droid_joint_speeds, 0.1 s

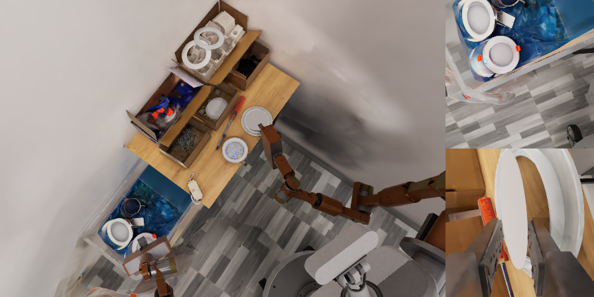R joints -36 99 68 -103 127 -71 -42, 562 -164 25, 86 -20 -47, -46 10 -88, 15. L joints 19 80 -86 -117 -3 125 -17, 432 438 -6, 29 4 -96, -7 -100 -7, 84. Camera 317 171 1295, 20 -13 -97, -56 -83 -1

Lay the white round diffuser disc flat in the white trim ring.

[-0.03, 0.07, -0.05, -0.19, -0.08, -0.10, -0.06, 0.83, -0.09, 0.15, 0.97, -0.04, 0.41, 0.14, 0.05, 0.00]
